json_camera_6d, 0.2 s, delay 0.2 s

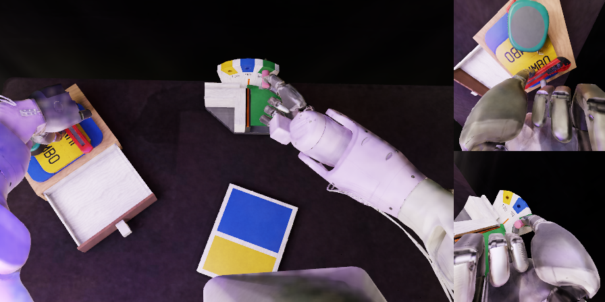R 83 -152 1024, -71 -67 23, 0 -33 -94, 12, tips -52 -85 192, -47 -103 193, -28 -77 100, -9 -79 93, 10 -87 83. L -338 -54 1015, -26 11 96, 62 -74 26, 23, tips -48 80 195, -48 112 196, -23 75 103, -3 77 97, 16 85 87. Camera 1050, 0 -33 -95
{"right": {"position": [0.083, -0.152, 1.024], "rotation": [-0.708, 0.666, -0.235, 0.004, -0.330, -0.944], "gripper": 0.012, "thumb": [-0.052, -0.085, 0.192], "index": [-0.047, -0.103, 0.193], "middle": [-0.028, -0.077, 0.100], "ring": [-0.009, -0.079, 0.093], "little": [0.010, -0.087, 0.083]}, "left": {"position": [-0.338, -0.054, 1.015], "rotation": [-0.741, -0.660, -0.126, 0.618, -0.743, 0.256], "gripper": 0.023, "thumb": [-0.048, 0.080, 0.195], "index": [-0.048, 0.112, 0.196], "middle": [-0.023, 0.075, 0.103], "ring": [-0.003, 0.077, 0.097], "little": [0.016, 0.085, 0.087]}}

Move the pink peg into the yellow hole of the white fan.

{"right": {"position": [0.082, -0.137, 1.018], "rotation": [-0.708, 0.666, -0.235, 0.003, -0.329, -0.944], "gripper": 0.000, "thumb": [-0.052, -0.085, 0.192], "index": [-0.047, -0.102, 0.193], "middle": [-0.028, -0.077, 0.100], "ring": [-0.009, -0.079, 0.093], "little": [0.010, -0.087, 0.083]}, "left": {"position": [-0.310, 0.000, 0.986], "rotation": [-0.945, -0.194, -0.264, 0.081, -0.920, 0.384], "gripper": 0.000, "thumb": [-0.048, 0.080, 0.195], "index": [-0.048, 0.112, 0.196], "middle": [-0.023, 0.075, 0.103], "ring": [-0.003, 0.077, 0.097], "little": [0.016, 0.085, 0.087]}}
